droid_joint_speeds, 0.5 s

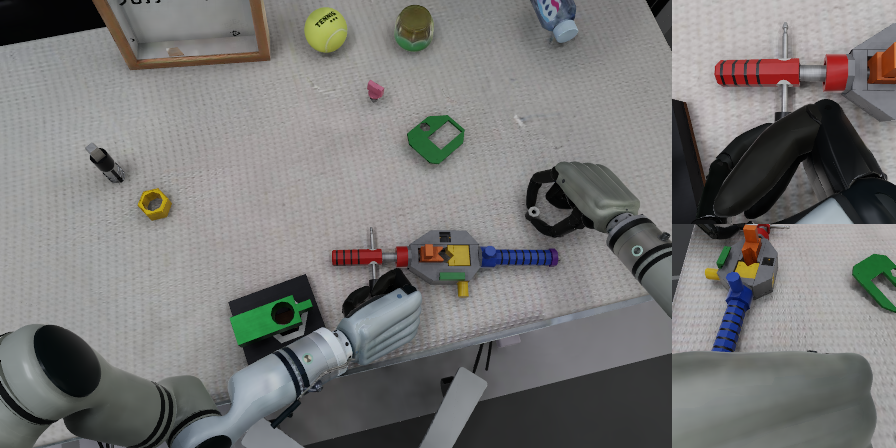R joints 25 -81 4 -92 -55 58 -12, 359 -277 9, 6 71 -71, 100 -8 0, 14, tips -15 99 105, -32 113 132, -29 87 77, -41 86 60, -60 81 54. L joints -67 -109 15 -80 79 58 88, 302 -30 12, 50 0 -86, -17 -98 -10, 14, tips 15 97 106, 40 110 135, 36 84 80, 49 85 63, 64 81 53. Camera 154 62 770, 31 -8 -95, -22 -98 0

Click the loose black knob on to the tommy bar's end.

[0.03, 0.21, 0.03, -0.29, 0.09, 0.03, -0.10, 1.00, 0.000, 0.000, 0.000, 0.000, 0.000, 0.000, 0.000, 0.000, 0.000, 0.000, 0.000, 0.000, 0.000, 0.000, 0.000, 0.00, 0.00, 0.00, 0.00, 0.00, 0.00, 0.00, 1.00, 0.000, 0.000, 0.000, 0.000, 0.000, 0.000, 0.000, 0.000, 0.000, 0.000, 0.000, 0.000, 0.000, 0.000, 0.000]
